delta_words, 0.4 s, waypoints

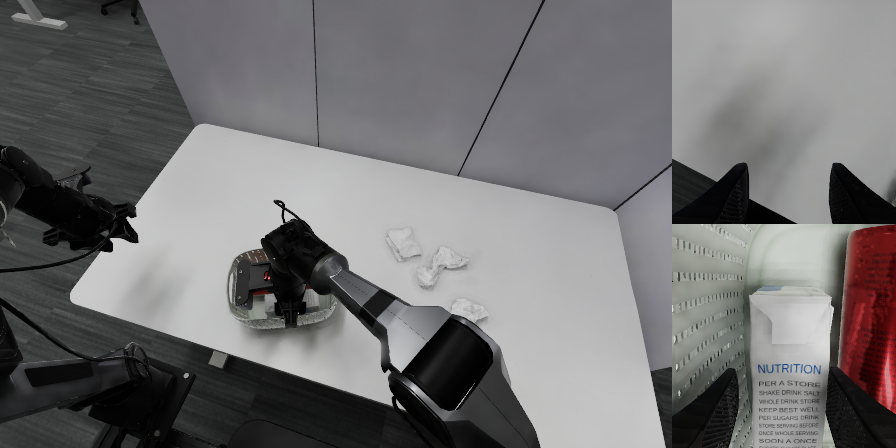R -93 631 226, -12 99 -3, -12 2 99, 44. L -399 533 307, 11 99 13, 94 -14 32, 41. Camera 703, 0 84 54, 100 0 0

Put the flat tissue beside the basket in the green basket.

R right 15 up 72 away 12 tipaway 6 cw 3 tipleft 6 close 1 L right 0 close 1
